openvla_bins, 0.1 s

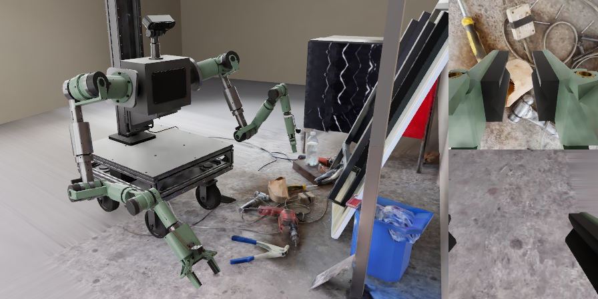R -48 419 1265, 58 79 -22, -64 27 -72, 75. L 373 -4 2108, 24 92 33, -6 35 -94, 17. Base. Camera 1028, 0 -94 -34

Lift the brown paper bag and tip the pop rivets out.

128 128 128 128 128 128 255 128 136 132 132 118 135 60 128 128 128
